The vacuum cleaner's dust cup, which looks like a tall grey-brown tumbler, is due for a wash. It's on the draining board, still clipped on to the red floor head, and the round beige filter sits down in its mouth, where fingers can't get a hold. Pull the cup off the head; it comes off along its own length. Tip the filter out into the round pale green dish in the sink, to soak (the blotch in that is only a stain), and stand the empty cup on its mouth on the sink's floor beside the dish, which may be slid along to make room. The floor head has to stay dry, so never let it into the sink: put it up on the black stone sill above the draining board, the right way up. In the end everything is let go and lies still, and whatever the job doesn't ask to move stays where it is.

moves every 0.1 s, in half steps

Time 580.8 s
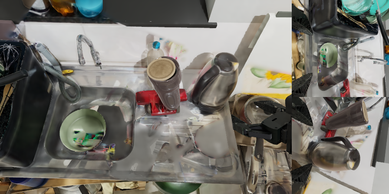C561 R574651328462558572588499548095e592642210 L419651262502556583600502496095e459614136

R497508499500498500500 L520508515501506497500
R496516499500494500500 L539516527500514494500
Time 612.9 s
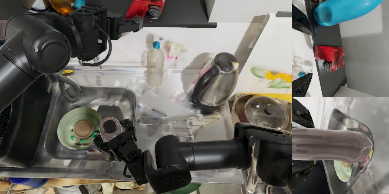C561 R462677319452558565419498441080e578626278 L481605386523545586597500475095e417576261

R498516494
R498516494
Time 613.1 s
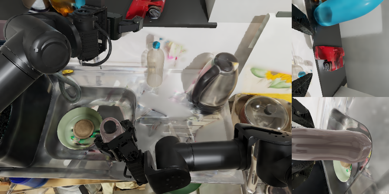C561 R462678319452558565419498441080e578627278 L481605386523545586597500475095e417576261

R498516494
R498516494
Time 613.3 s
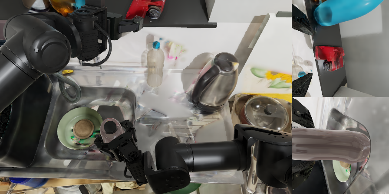C561 R462679319452558565419498441080e578627278 L481605386523545586597500475095e417576261

R498514494
R496514495
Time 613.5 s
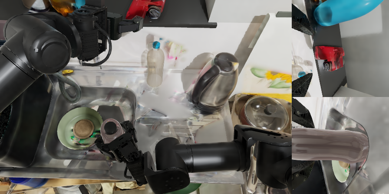C561 R462680319452558565419498441080e578627277 L481605386523545586597500475095e417576261

R496514495
R496516495
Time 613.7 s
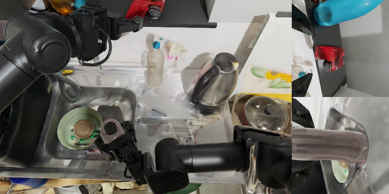C561 R462681319452558565419498441080e577627277 L481605386523545586597500475095e417576261

R495516497
R495514497
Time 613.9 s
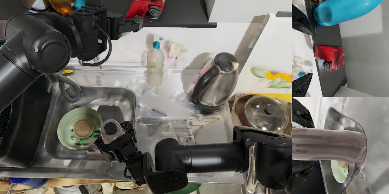C561 R462682319452558565419498441080e577628277 L481605386523545586597500475095e417576261

R495514497
R494514496
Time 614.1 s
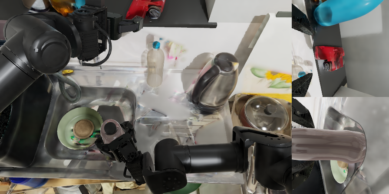C561 R461683320452558565419498441080e577628277 L481605386523545586597500475095e417576261

R496514495
R494514496
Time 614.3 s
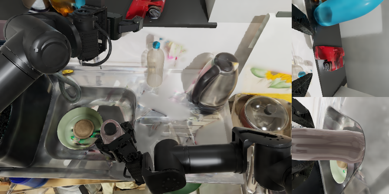C561 R461684320452558565419498441080e576628276 L481605386523545586597500475095e417576261

R495514497
R495514497
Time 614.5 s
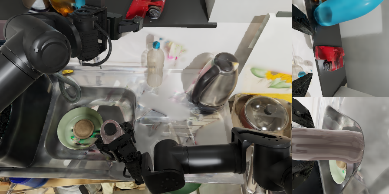C561 R461686320452558565419498441080e576628276 L481605386523545586597500475095e417576261

R495514497
R495516497
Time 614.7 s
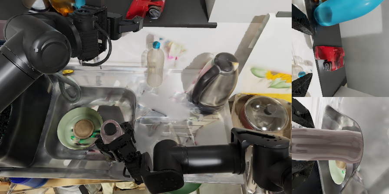C561 R461687321452558565419498441080e575629276 L481605386523545586597500475095e417576261

R495514497
R496510495
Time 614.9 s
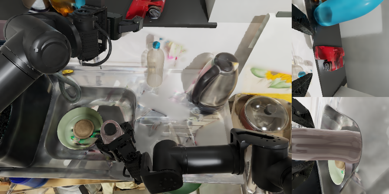C561 R461688321452558565419499441080e575629276 L481605386523545586597500475095e417576261

R496510495
R496512495
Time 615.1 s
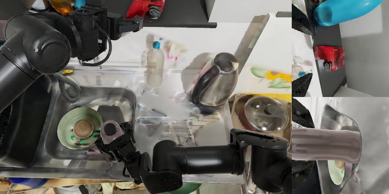C561 R460689321452558565419498441080e575629275 L481605386523545586597500475095e417576261

R498516494
R497516492
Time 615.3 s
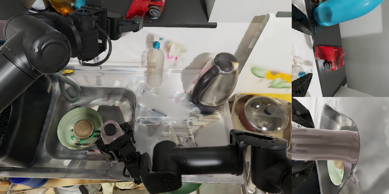C561 R460690321452558565419498441080e574629275 L481605386523545586597500475095e417576261

R497516492
R497510492
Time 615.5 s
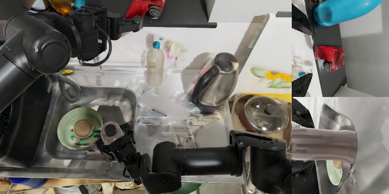C561 R460691321452558565419498441080e574630275 L481605386523545586597500475095e417576261

R498506494
R498504494
R498504494
R498504494
R498504494
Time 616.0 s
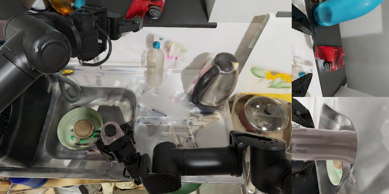C561 R460691321451558565419498441080e574630275 L481605386523545586597500475095e417576261

R498504494
R498504494
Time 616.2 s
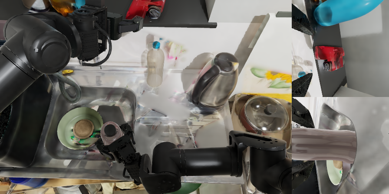C561 R460691321451558565419498441080e574630274 L481605386523545586597500475095e417576261

R501504496
R501504497
R501504497
R501504497
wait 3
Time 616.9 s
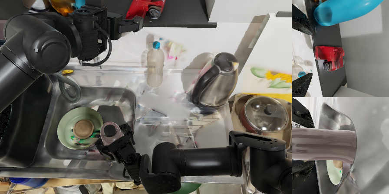C561 R460691320451558565419498441080e574630274 L481605386523545586597500475095e417576261

R501502497499500498515
R501502497499500498515
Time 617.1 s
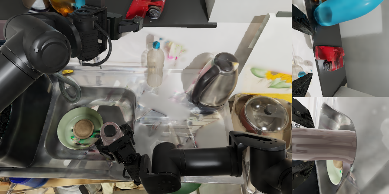C561 R460692320451559565419498441084e574630274 L481605386523545586597500475095e417576261

R501500497499500498513
R500490506503500501507
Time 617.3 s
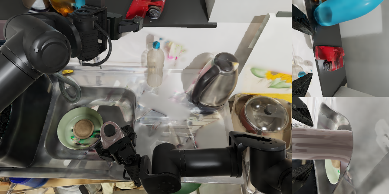C561 R460692319452559564419499441093e574630274 L481605386523545586597500475095e417576261

R508470493
R520450478
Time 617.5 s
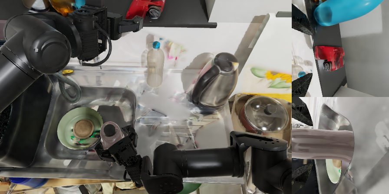C561 R461689317451559565419499441094e576630274 L481605386523545586597500475095e417576261

R525442468
R526442470
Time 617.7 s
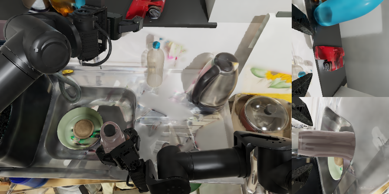C561 R463686314451559565420499441094e579629275 L481605386523545586597500475095e417576261

R527442472
R527440472
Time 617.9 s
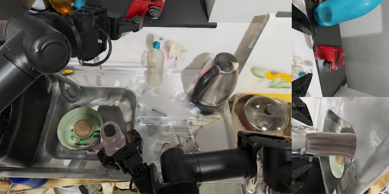C561 R467680309451559564420499441094e582628275 L481605386523545586597500475095e417576261

R527440472
R527442472
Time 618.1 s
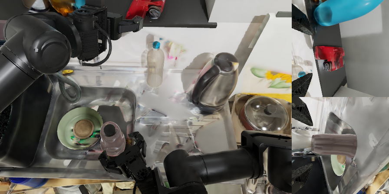C561 R469674306451559564420499441094e585627275 L481605386523545586597500475095e417576261

R515462489
R505482503
